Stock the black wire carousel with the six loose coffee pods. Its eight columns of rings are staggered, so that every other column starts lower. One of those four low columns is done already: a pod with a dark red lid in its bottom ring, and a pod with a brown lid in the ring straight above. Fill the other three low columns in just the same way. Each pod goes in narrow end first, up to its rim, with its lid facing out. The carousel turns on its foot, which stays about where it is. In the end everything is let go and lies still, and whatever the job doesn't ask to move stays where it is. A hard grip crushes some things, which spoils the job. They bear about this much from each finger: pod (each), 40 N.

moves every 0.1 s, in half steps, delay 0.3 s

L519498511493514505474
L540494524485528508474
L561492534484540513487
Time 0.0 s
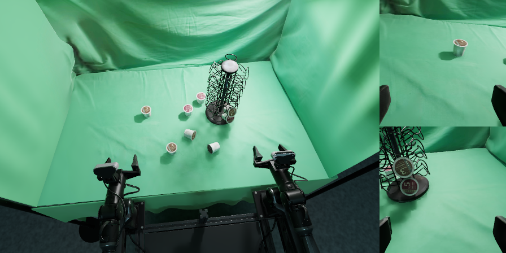C561 R574710344487530595599509510100 L430710334497529596599488506100

L568484540490544515500
L575490541494544516500
L579494539496544517500
L557492528500530513500
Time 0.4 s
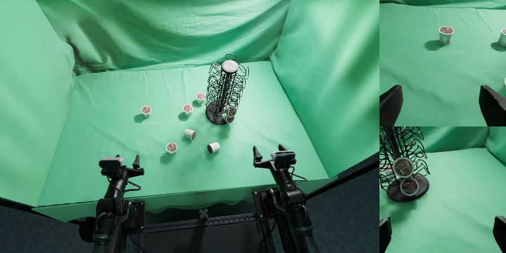C561 R574710344487530595599509510100 L438712337513540591599493489075

L560494525502530510500
L570500526501534511500
L555498521503528508500
L561498521506528508500
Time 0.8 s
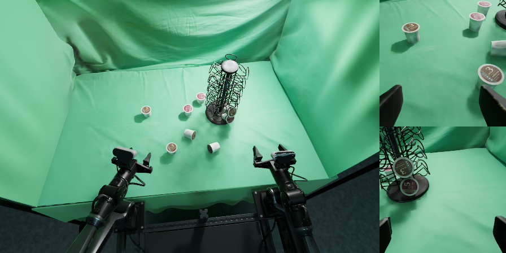C561 R574710344487530595599509510100 L448714342528546584595499469075

L572502520503532508500
L564500518503528505500
L569500518505530504500
L578506517505532504500
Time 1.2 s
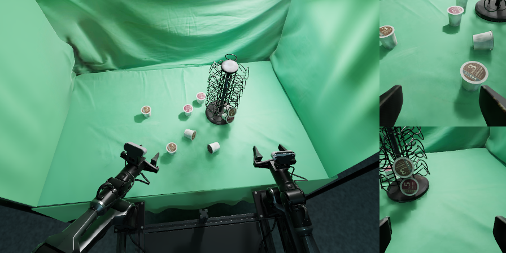C561 R574710344487530595599509510100 L458717344539550577588504453075

L573504513504530501500
L577506511506532500500
L583510511506532500500
L579506510506532500500
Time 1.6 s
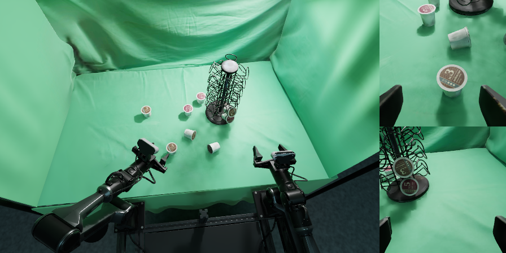C561 R574710344487530595599509510100 L469720346549553569579508439075

L582508510507532498500
L587512506507534498500
L584514504507532495500
L585516505508530494500
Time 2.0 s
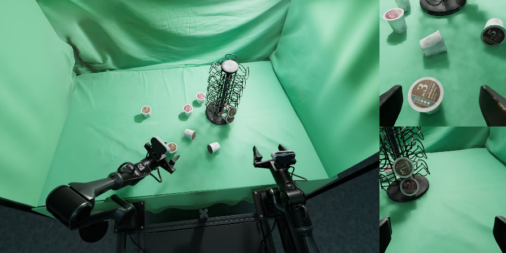C561 R574710344487530595599509510100 L480724347559554560567509426075

L585518505511532494500
L584518504511530494500
L563508504508522494500
L551508505508518494500
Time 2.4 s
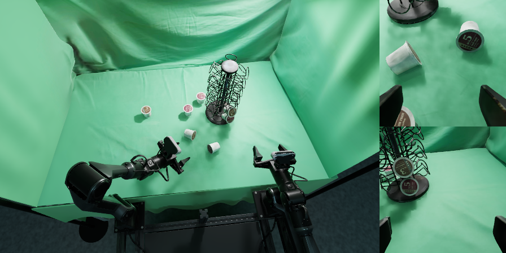C561 R574710344487530595599509510100 L493729348569553550554509416075

L544510507507516495500
L543510508505514494500
L539508507505514494500
L534504506505512494500
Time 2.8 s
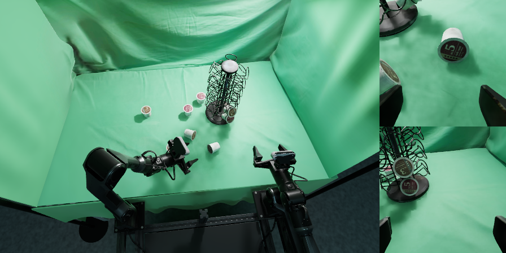C561 R574710344487530595599509510100 L501733348574551544545510411075

L530502505505510494500
L526502507507508495500
L524502505507508495500
L526502504505508494500
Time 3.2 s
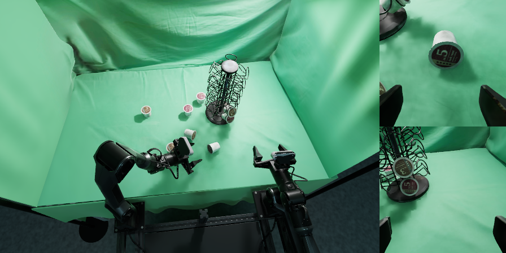C561 R574710344487530595599509510100 L505735349578549540540510409075

L524500502504508495500
L519496503504506495500
L514494502504504495500
L511494499
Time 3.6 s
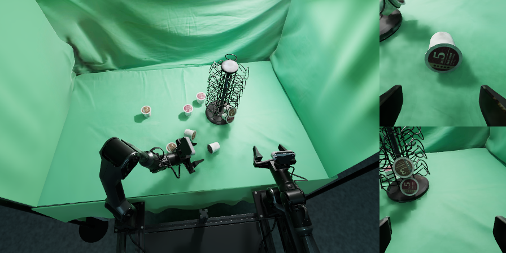C561 R574710344487530595599509510100 L508737350579548538537511408075

L510492501
L510492501
L510494501
L507494501
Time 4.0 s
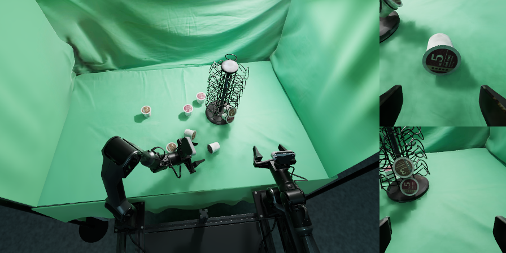C561 R574710344487530595599509510100 L508737350580547537537511408075

L506496500
hold
hold
hold
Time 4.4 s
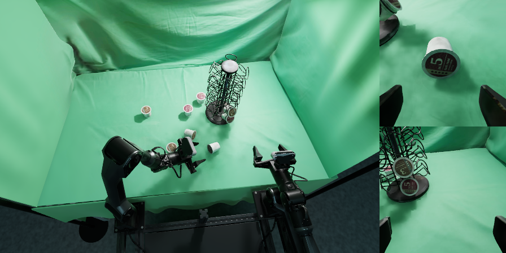C561 R574710344487530595599509510100 L509736350581546537536512407075

hold
L518504510500492500500
L532508517500488500500
L539510523500484500500
L526510519499486502500
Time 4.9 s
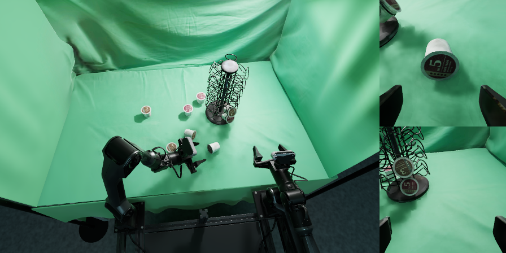C561 R574710344487530595599509510100 L511736350581545537536512407075

L518512516497490503500
L514514515497492503500
L514514512497494503500
L511514509497496503500
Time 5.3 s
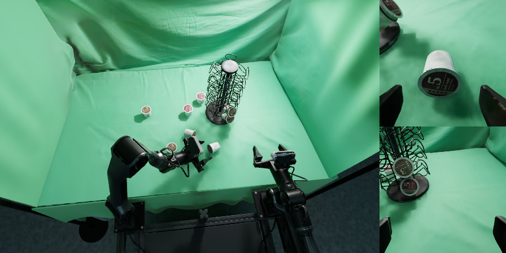C561 R574710344487530595599509510100 L517737353579544542541513410075

L506512508
L505512507
L506512508
L509512508
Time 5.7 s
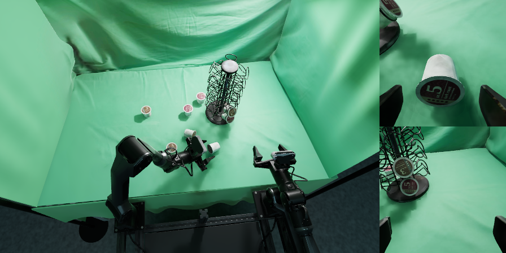C561 R574710344487530595599509510100 L519739354578545543542513410075

L505510507
L502508504
L497506503
L496506502
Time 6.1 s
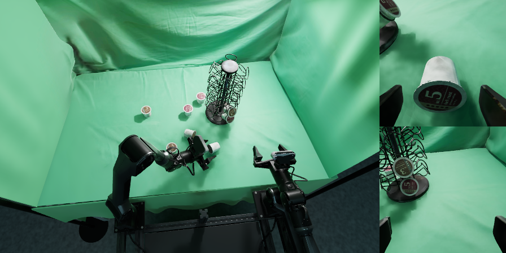C561 R574710344487530595599509510100 L521740355578545543542513410075

L496504502
L496504502
L496504502
hold
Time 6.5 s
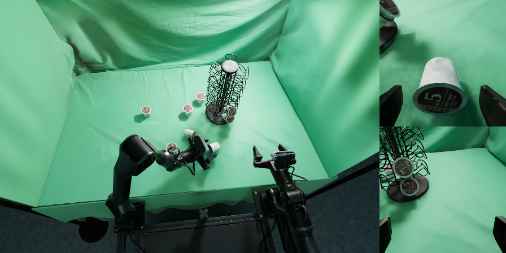C561 R574710344487530595599509510100 L521740355578545543543513410075

hold
hold
L500500500500498500495
L500500500500498500495
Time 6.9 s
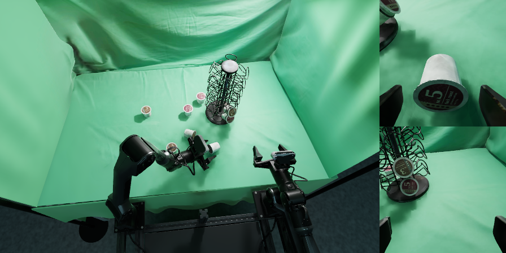C561 R574710344487530595599509510100 L521741355577546544543512411075

L500500500500500500492
L500500500500500500492
L500500500500500500492
L500500500500500500492
L500500500500500500492
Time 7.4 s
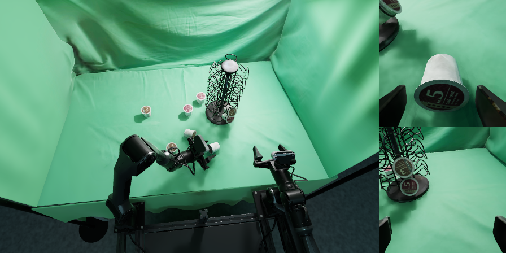C561 R574710344487530595599509510100 L521741356577546544544512411064

L500500500500500500492
L500500500500500500492
L500500500500500500492
L500500500500500500492
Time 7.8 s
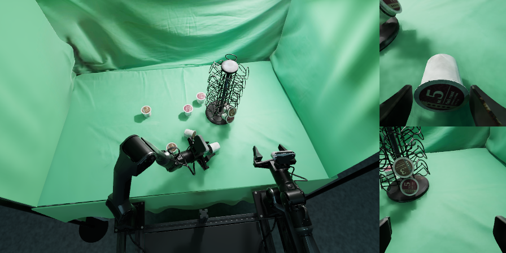C561 R574710344487530595599509510100 L521741356577546544544512411053

L500500500500500500492
L500500500500500500495
L500500500500500500506
L494472495
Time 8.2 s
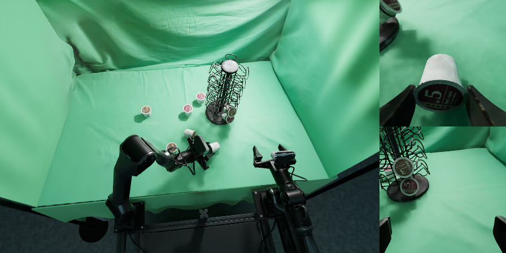C561 R574710344487530595599509510100 L521741356577546544544512411048

L488446492
L473434519496498499500
L459436544489494498500
L454456566483490498500
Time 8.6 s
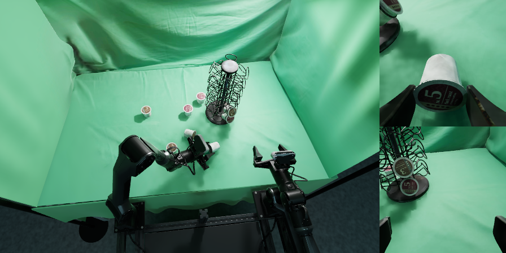C561 R574710344487530595599509510100 L520737356577546545544513411048

L456464578484488497500
L468476562489492498500
L470474556491492498500
L470470559493492499500
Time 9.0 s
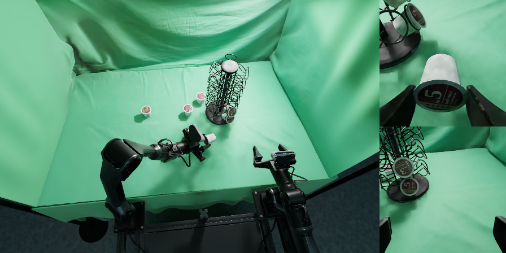C561 R574710344487530595599509510100 L514729365575549545549506413048

L467472566492488501500
L466478561492488503500
L471486549492490503500
L479498540495492503500
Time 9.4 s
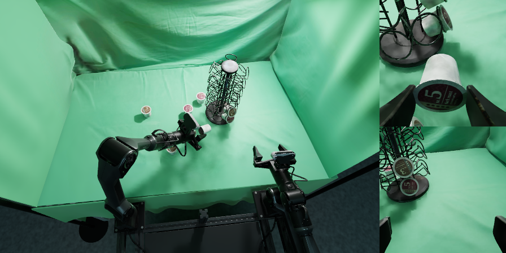C561 R574710344487530595599509510100 L510726374573551546552502415048

L488506532495494503500
L492514528495496503500
L493516523495496503500
L495514522495496503500
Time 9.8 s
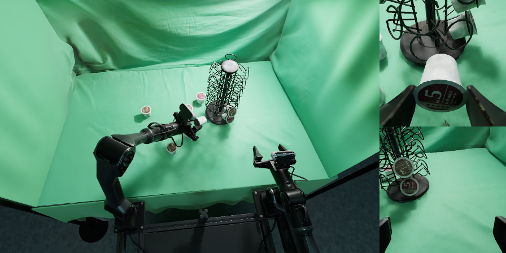C561 R574710344487530595599509510100 L506724382570553548557500418048

L493512520495496503500
L493510520495494503500
L493510520497494503500
L493508518
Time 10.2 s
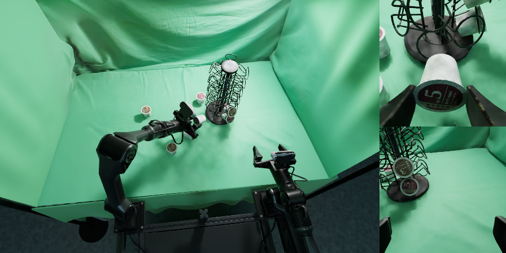C561 R574710344487530595599509510100 L506727385568556547558499418048

L492506512
L495502509
L493500508
L495500506
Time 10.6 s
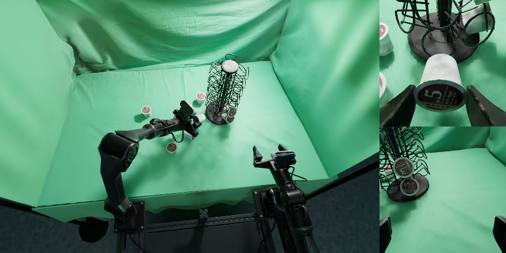C561 R574710344487530595599509510100 L505728387567558547559498419048

L495500506
L496500505
L497500503
hold
hold
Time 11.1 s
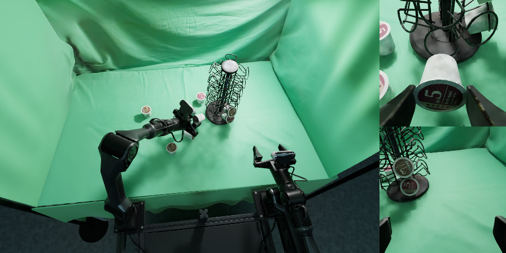C561 R574710344487530595599509510100 L505728387566558548559499420048

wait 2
L513494506501502498500
L526488512503504497500
L523490510
L524498505501506498500
L527504505
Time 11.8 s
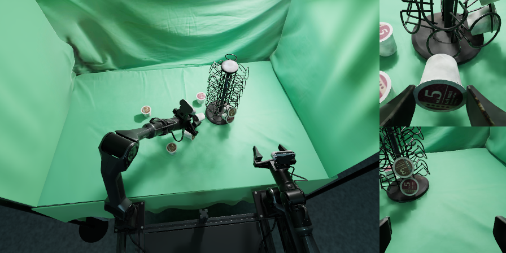C561 R574710344487530595599509510100 L506727389566557549560499420048

L527508505
L526506504501504498500
L523504501
L520504501
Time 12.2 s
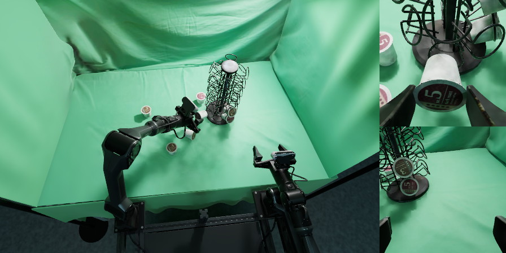C561 R574710344487530595599509510100 L509727391568556548559499419048

L520502501501504498500
L519500503
L519500503
L520502501
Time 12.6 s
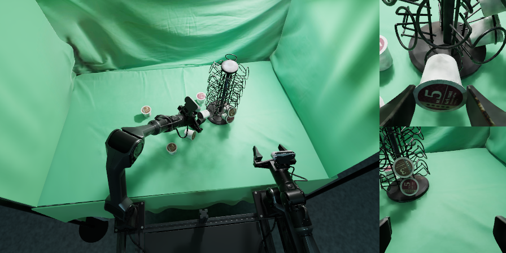C561 R574710344487530595599509510100 L511729393568556548558499418048

L517502499
L512500495
L508500494
L509498492
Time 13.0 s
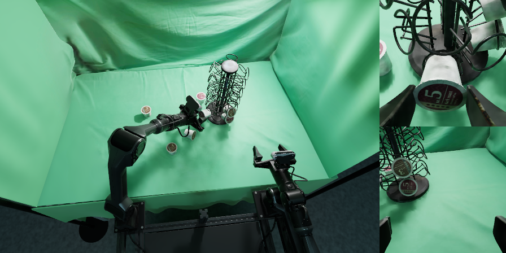C561 R574710344487530595599509510100 L513729394568555548557499418048

L509498492
L509498492
L507498495
L503498497
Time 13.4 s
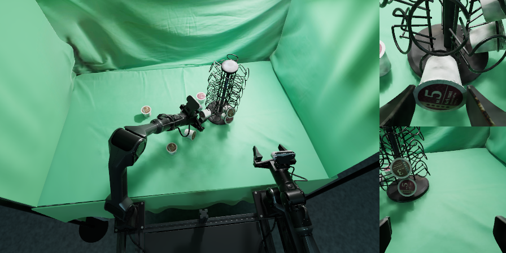C561 R574710344487530595599509510100 L513729394569555548557499418048

hold
hold
hold
hold
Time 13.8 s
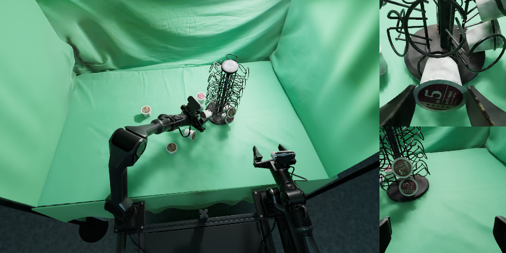C561 R574710344487530595599509510100 L514729393569555547557499418048

L509502505501502498500
L513504509
L518506510503504500500
L513506506
L513506506
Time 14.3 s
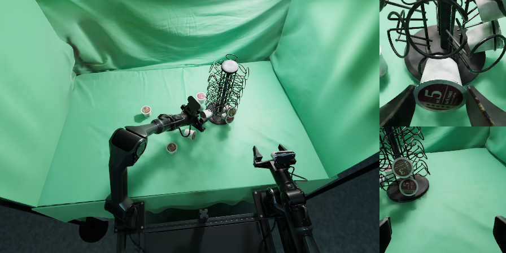C561 R574710344487530595599509510100 L515729394569555547557500418048

L515506507
L516506509501502498500
L515506507
L510504504
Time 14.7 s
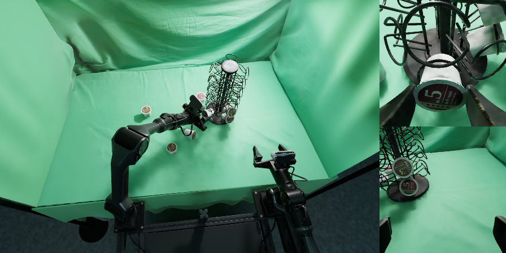C561 R574710344487530595599509510100 L517730396570555547556500417048

L506504502
hold
hold
L502502501501500498527
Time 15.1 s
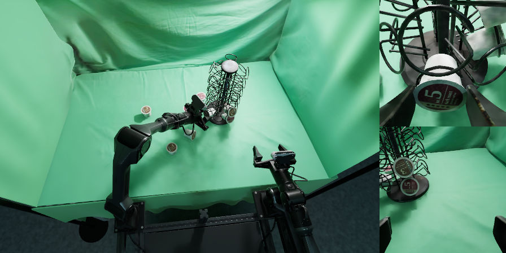C561 R574710344487530595599509510100 L518731396570554546555500416048

L500502500501500498527
L500502500500500500515
hold
hold
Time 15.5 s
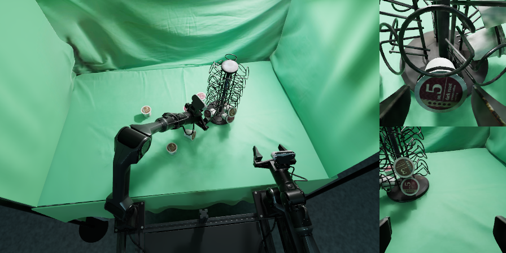C561 R574710344487530595599509510100 L519731397570554547555501417073

hold
hold
hold
hold
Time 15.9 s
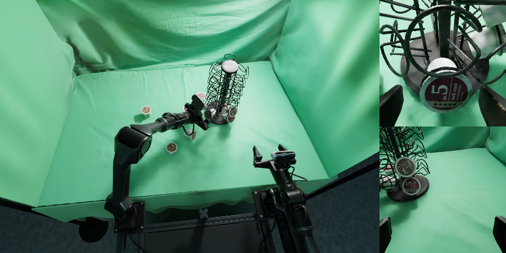C561 R574710344487530595599509510100 L519731397570554547555501417074

hold
hold
R484494513491490495474 L494498498
R465488525484480488474 L485496495498498499500
R445488540483470483486 L477494490
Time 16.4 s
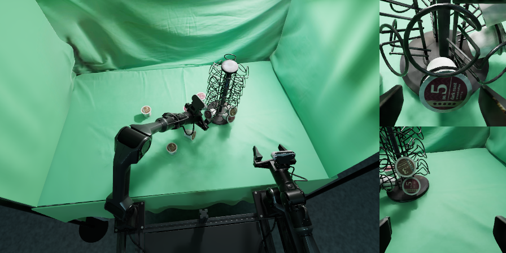C561 R574710344487530595599509510100 L519731397570554547555501416074

R434490549489466482500 L471492488497496500500
R426502549493464483500 L465486488
R423510547496464483500 L465484488499494502500
R439506537500472487500 L471488491
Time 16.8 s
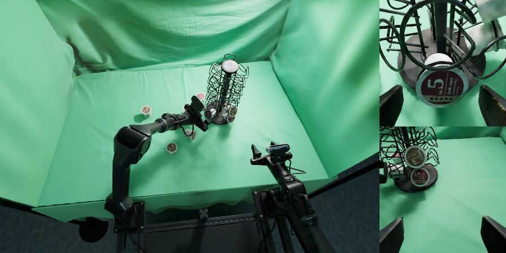C561 R567711349478543588597505522075 L517731395570555546555500416074

R439508534501472490500 L468484494
R430512535502468491500 L463480497502494501500
R438510529502472494500 L466482500502494501500
R434512528501472498500 L464484511503492500500
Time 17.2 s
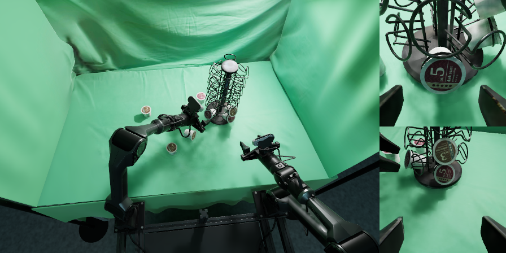C561 R557714355467548581592499538075 L514729393570555546556499417074

R427518527501468498500 L460486519504490501500
R432516523501472498500 L463488518504490501500
R428516522503470500500 L460490521503490503500
R424524524502468501500 L456494523502488501500
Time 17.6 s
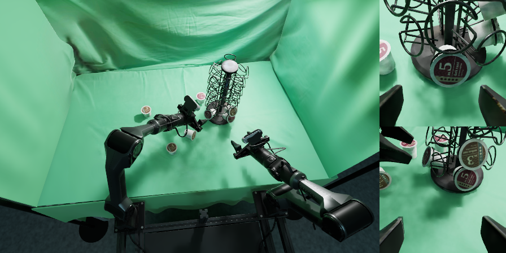C561 R547718359457551574585496552075 L509727393568555549558500419074

R429520524503470503500 L459498523502488501500
R425522520506468505500 L456498523500488503500
R421528519506466508500 L454498526500488503500
R427526517506468508500 L456498523500488503500
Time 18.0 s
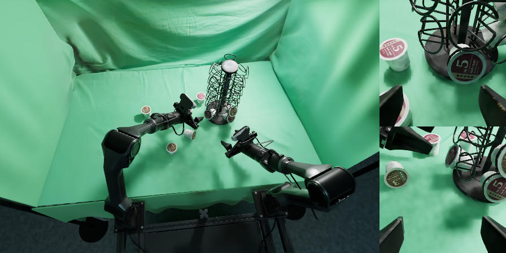C561 R536723363446553566576497565075 L504726397566554552561501421074

R427524517506468511500 L456500523500488503500
R432526515506470511500 L458500524500488503500
R437524512506472511500 L459500523500488503500
R455516506506480508500 L467500517500490503500
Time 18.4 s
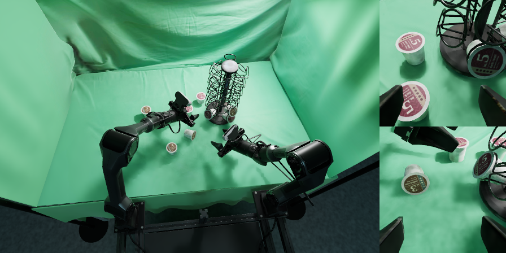C561 R525728365434550556565499576075 L499726400563554555565501424074

R462512504506482508500 L474504515499492502500
R465512504506484508500 L478508513499494502500
R468512504506484508500 L478510513497494500500
R472510502505486507500 L481512513497494500500
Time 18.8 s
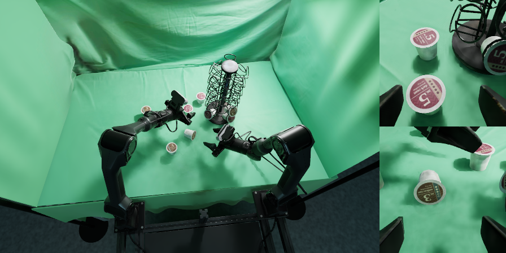C561 R518732367425545549555501583075 L496726402561555557568501426074

R475508502505488507500 L484510510
R477508502503490505500 L487506510
R479508503503490505500 L488506511498496499500
R480508501503490505500 L488506511
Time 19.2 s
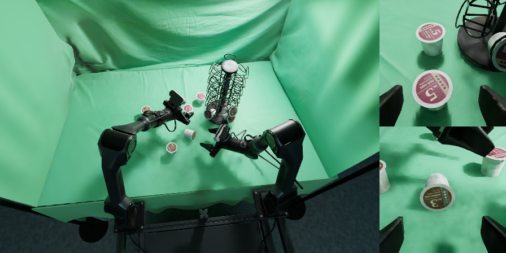C561 R513734368421542544550501587075 L494728403560556557569500428074

R482506500503492505500 L488504511
R487502500505494504500 L489500509
R492500501 L491498508
R493500499 L493498508
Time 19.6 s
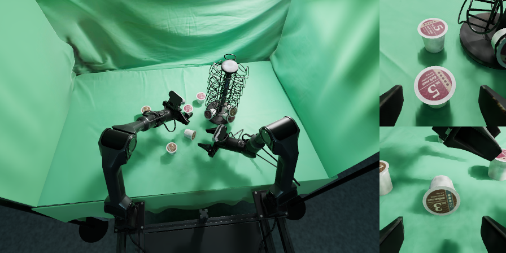C561 R511736368418539542546502589075 L493730403560556557569500428074

R493500499 L493498508
R493500499 L495498506
R494500500 L496498505
R496498499
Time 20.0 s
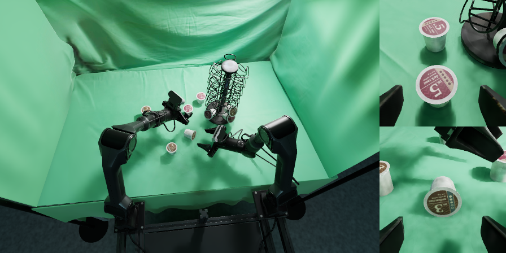C561 R511736368418539542546502589075 L492730403559556557570499428074

R497500500
hold
hold
R483506507
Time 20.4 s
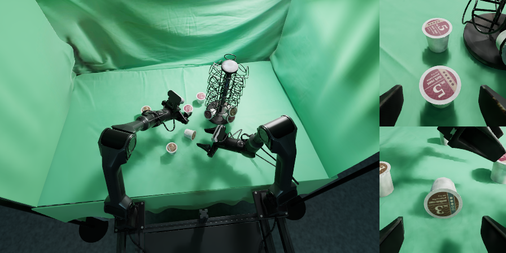C561 R510736368417538541545501589075 L492729404559556558570499429074

R471512515
R466516521498502499500
R476516522498506499500
R483518517497506497500
